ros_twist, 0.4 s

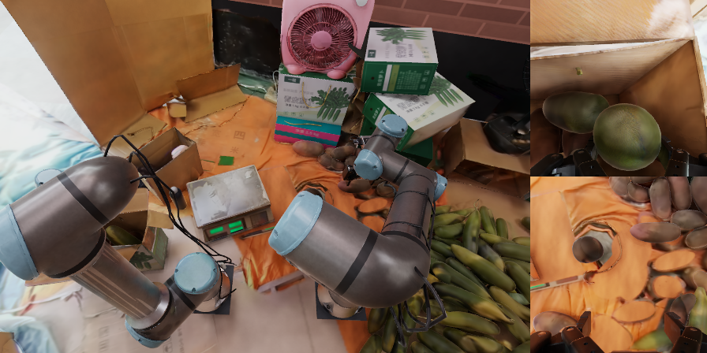R 360 -299 337, 0 0 -100, 9 -100 0, 83. L 151 753 221, -21 28 -94, -2 96 29, 69. Camera -195 43 1211, 54 0 -84, 4 -100 2

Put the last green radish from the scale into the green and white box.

right_twist: {linear: {x: 0.000, y: 0.000, z: 0.000}, angular: {x: 0.00, y: 0.00, z: 0.00}}
right_gripper: {position: 0.083}
left_twist: {linear: {x: 0.002, y: 0.003, z: -0.008}, angular: {x: 0.00, y: 0.00, z: 0.00}}
left_gripper: {position: 0.033}
